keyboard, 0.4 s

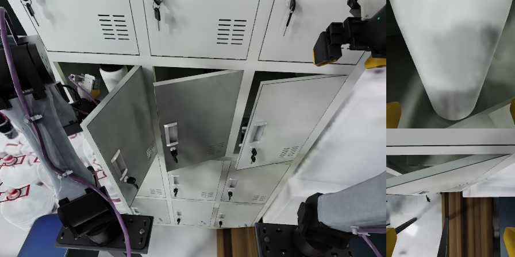R 325 216 400, 4 88 48, 100 -1 -7, 93. L -292 453 576, 42 20 88, 90 0 -43, 91. Camera 525, 1 73 68, 100 -2 0

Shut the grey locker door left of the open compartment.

L> a20 s24 q4 l1
